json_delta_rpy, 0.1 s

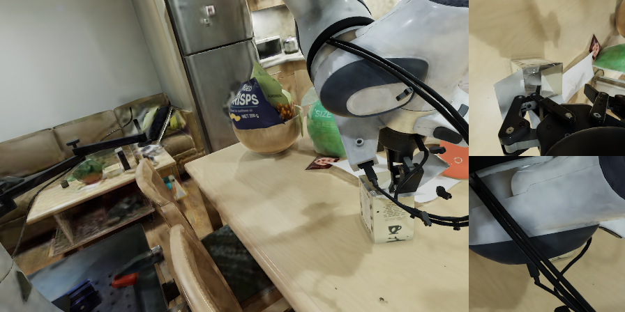R 662 -74 114, 28 43 -86, 49 71 51, 88. Camera 229 -387 416, 35 85 -39, 86 -46 -23

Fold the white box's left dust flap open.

{"arm": {"position": {"x": -0.5, "y": 0.8, "z": 0.1}}}
